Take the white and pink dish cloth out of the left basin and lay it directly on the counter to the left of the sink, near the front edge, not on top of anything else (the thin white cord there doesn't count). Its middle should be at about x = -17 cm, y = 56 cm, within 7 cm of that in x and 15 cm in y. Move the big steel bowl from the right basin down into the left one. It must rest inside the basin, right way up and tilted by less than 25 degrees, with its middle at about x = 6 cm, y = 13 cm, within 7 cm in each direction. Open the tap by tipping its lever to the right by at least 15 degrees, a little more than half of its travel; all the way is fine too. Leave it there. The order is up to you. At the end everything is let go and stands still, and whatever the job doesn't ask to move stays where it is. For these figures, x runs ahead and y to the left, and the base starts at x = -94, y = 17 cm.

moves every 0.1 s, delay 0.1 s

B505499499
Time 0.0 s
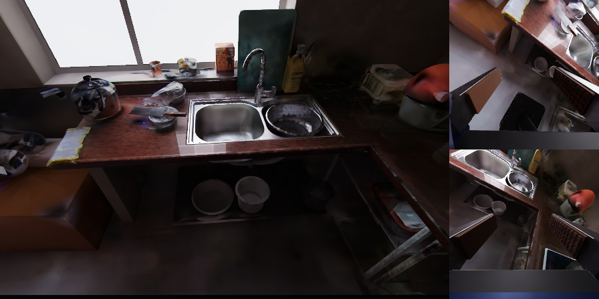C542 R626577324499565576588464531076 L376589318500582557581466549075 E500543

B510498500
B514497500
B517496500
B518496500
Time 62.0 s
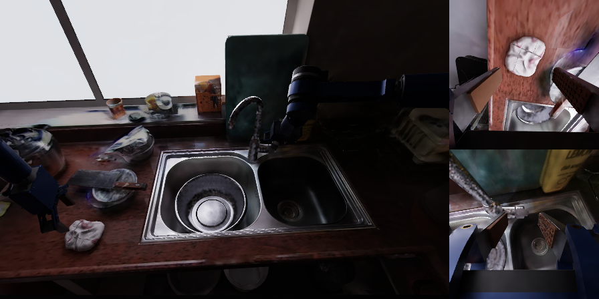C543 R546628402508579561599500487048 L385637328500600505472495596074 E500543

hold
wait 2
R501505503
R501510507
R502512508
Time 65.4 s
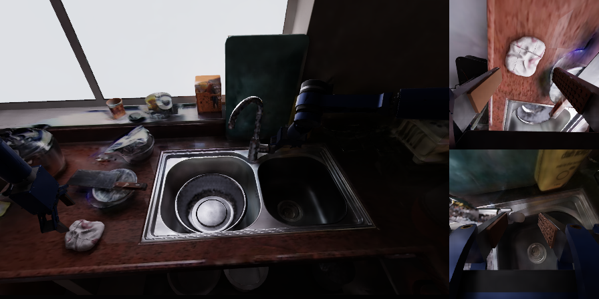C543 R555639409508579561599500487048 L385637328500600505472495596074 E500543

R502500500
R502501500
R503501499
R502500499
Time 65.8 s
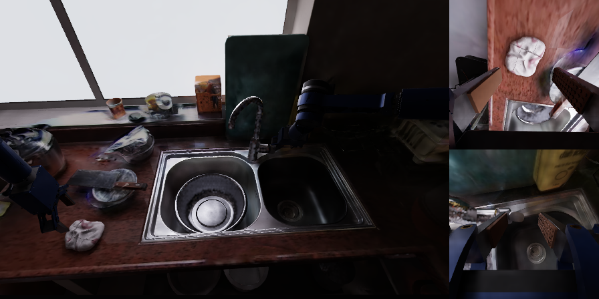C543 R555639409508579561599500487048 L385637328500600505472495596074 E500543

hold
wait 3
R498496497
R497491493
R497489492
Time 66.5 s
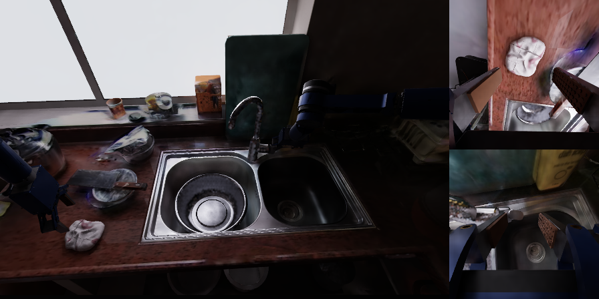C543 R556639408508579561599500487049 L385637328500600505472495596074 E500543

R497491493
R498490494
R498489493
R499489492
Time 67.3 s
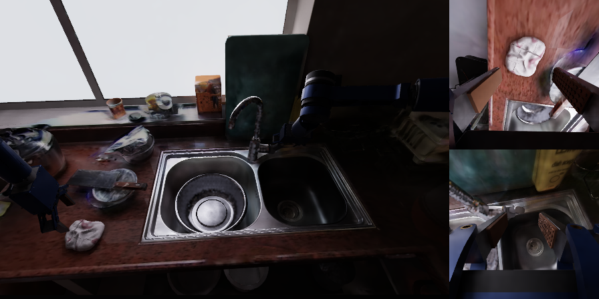C543 R554630401508579561599500487049 L385637328500600505472495596074 E500543

R499489492
R499490493
R499495496
hold
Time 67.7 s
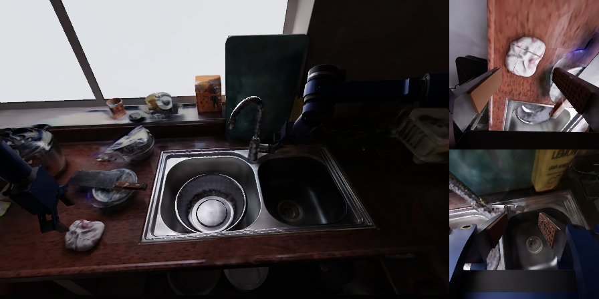C543 R554626399508579561599500487049 L385637328500600505472495596074 E500543

hold
hold
hold
hold
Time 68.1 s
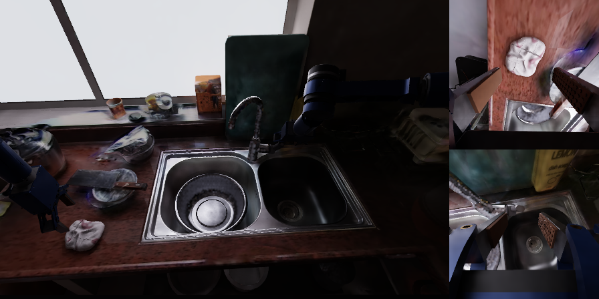C543 R554626398508579561599500487049 L385637328500600505472495596074 E500543

hold
hold
hold
hold
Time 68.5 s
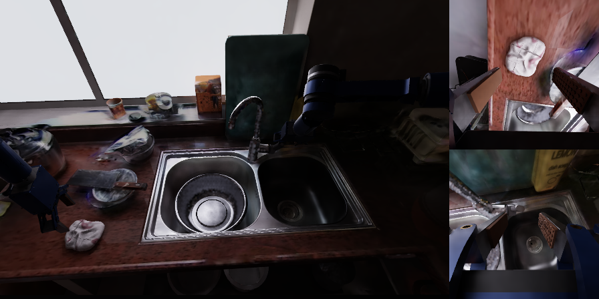C543 R554626398508579561599500487049 L385637328500600505472495596074 E500543

hold
hold
hold
hold
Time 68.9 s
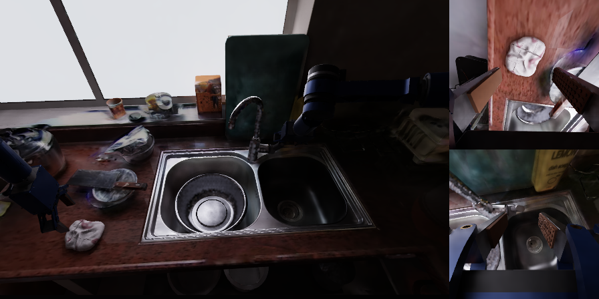C543 R554626398508579561599500487049 L385637328500600505472495596074 E500543

done
